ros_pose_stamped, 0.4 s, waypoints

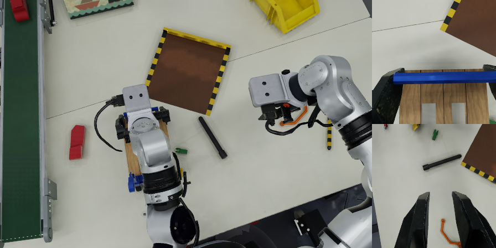R 305 -196 208, 12 48 -87, 99 -14 6, 23. L 419 22 88, 60 -6 -79, -11 -99 -1, 80. Camera 78 37 947, 32 -11 -94, -33 -94 0
right_pose: {position: {x: 0.3046, y: -0.1960, z: 0.2077}, orientation: {x: -0.724, y: -0.640, z: -0.211, w: 0.148}}
right_gripper: {position: 0.0227}
left_pose: {position: {x: 0.4191, y: 0.0215, z: 0.0883}, orientation: {x: 0.946, y: -0.055, z: 0.321, w: 0.015}}
left_gripper: {position: 0.0804}

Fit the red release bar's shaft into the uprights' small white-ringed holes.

right_pose: {position: {x: 0.2493, y: -0.1879, z: 0.2008}, orientation: {x: -0.737, y: -0.625, z: -0.196, w: 0.167}}
right_gripper: {position: 0.0238}
left_pose: {position: {x: 0.3980, y: 0.0245, z: 0.0977}, orientation: {x: 0.945, y: -0.055, z: 0.321, w: 0.017}}
left_gripper: {position: 0.0818}
